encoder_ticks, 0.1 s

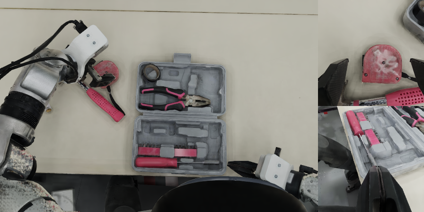R joints -34 -81 96 -9 40 -39 11, 154 -97 51, 27 85 -44, 95 -31 -1, 0. L joints -48 54 -42 25 -34 35 -41, 351 190 50, 42 -40 -82, -71 -71 -2, 72. Camera 76 46 728, 27 2 -96, 7 -100 0
1657,1121,3135,1950,2499,1604,2173,0,1502,2660,1574,2330,1659,2442,1584,72

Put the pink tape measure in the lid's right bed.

1657,1121,3135,1950,2499,1604,2173,0,1432,2706,1396,2352,1505,2370,1640,73
